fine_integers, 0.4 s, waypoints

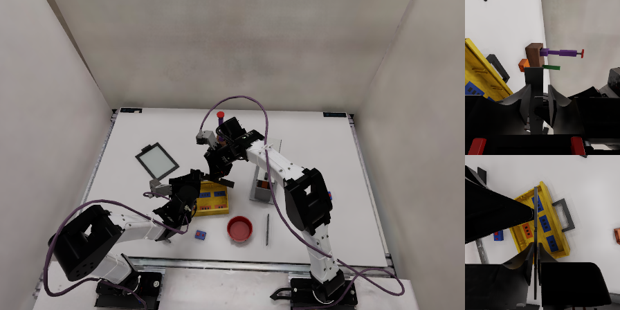R 345 65 133, -5 72 -69, 91 -25 -32, 4. L 341 123 125, 95 13 -29, 31 -13 94, 27. Camera -127 -36 968, 56 3 -83, 4 -100 -1
34542,6466,13292,-19891,-13218,-5112,363,34134,12272,12510,15022,14410,12438,2745

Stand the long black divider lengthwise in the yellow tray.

34551,6481,13294,-19913,-13215,-5019,0,34142,12314,12444,15061,14403,12466,0
